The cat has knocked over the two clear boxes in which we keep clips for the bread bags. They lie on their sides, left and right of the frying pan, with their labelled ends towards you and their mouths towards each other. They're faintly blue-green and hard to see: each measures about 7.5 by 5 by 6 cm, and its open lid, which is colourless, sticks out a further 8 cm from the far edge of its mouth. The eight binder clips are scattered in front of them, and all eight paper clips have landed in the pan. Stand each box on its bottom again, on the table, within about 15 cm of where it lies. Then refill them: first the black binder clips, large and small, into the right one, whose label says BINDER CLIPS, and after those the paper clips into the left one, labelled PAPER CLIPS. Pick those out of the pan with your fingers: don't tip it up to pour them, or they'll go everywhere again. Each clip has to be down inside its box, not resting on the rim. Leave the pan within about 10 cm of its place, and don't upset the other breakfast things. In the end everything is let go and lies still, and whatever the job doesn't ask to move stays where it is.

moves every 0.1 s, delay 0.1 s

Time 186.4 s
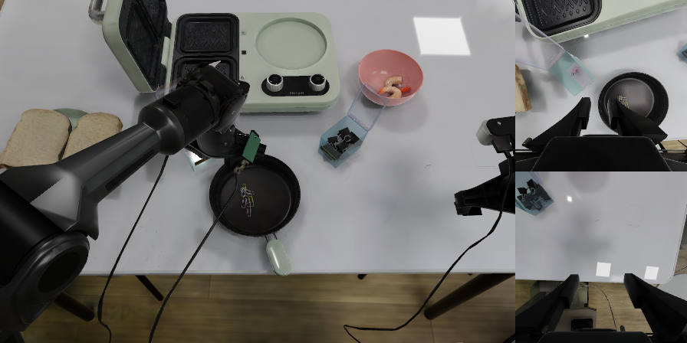C562 R589639312506597522599492510070 L486652336494598518598509485026

L519519464488479495500
L516518467488481496500
L514517470489484497500
L508516476490490499500
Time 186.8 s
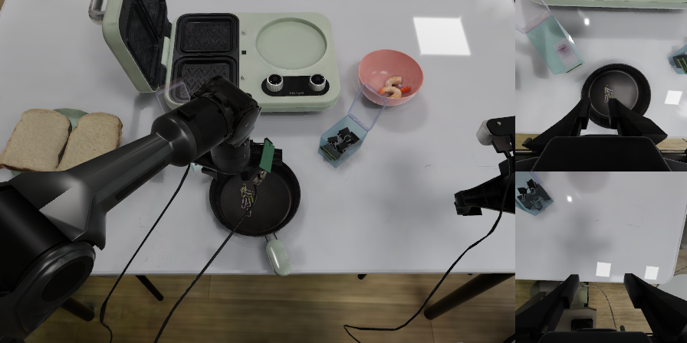C562 R589639312506597522599492510070 L492653329498599511600501506026

L506516478490492500500
L505516479490493501500
L506516479491493501500
L506515479491493501500
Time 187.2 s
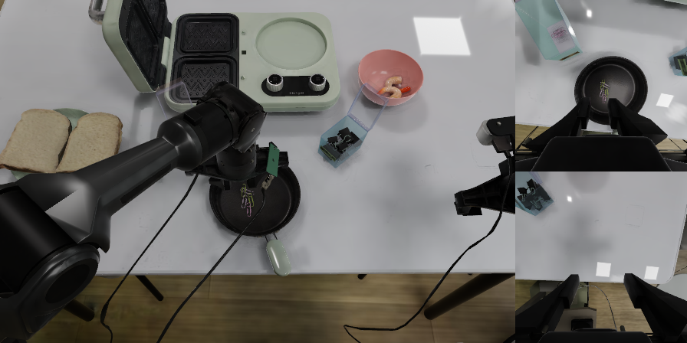C562 R589639312506597522599492510070 L494655326499600508599500514026

L506515480491493500500
L505515480491494500500
L505515479491494501500
L503514481492496501500
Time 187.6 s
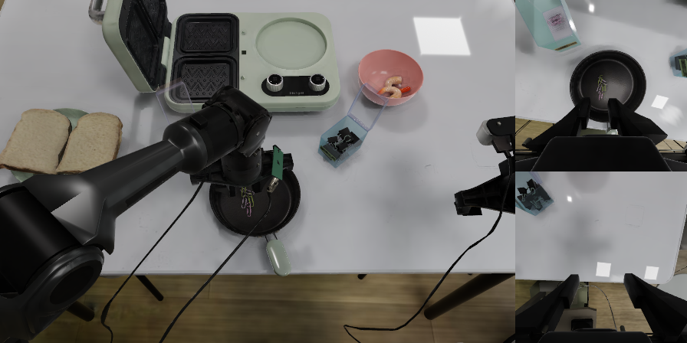C562 R589639312506597522599492510070 L496656324500600506598498521026

L501513483492497502500
L499512485493499502500
L499512486493499502500
L499512486493499502500
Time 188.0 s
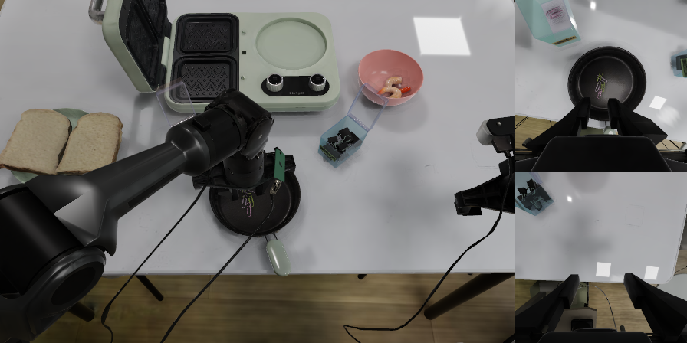C562 R589639312506597522599492510070 L497656323501600505597498523026

L499512486493500502500
L499510488494500502500
L499506492496500501500
L500503496
